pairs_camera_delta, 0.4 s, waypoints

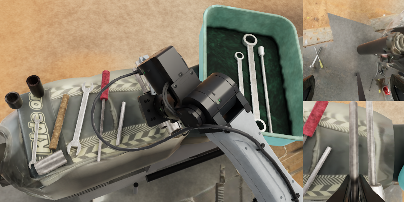R 3 5 641, -31 -1 95, 90 -33 29, 12. L -484 137 519, -24 1 97, 96 -15 24, 98. Camera 752, 13 -46 -88

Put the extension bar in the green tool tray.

R: position x=+155 y=-27 z=+28 rotation rx=+2.7 ry=+10.7 rz=+4.8 grip=-12
